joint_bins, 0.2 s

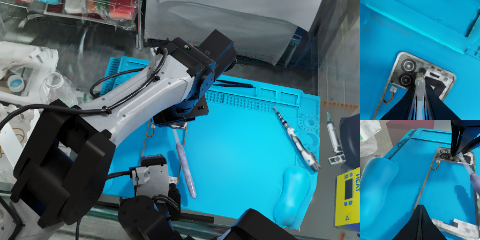R joints 54 115 35 48 32 19, 317 36 21, 85 27 -45, 30 -95 -1, 0. L joints -33 143 124 -64 -12 -55, 449 3 30, 22 11 -97, 39 -92 -2, 12. Camera 0 3 852, 47 -2 -88, 12 -99 9

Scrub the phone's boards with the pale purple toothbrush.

128 128 128 128 128 128 0 123 144 158 112 127 122 0
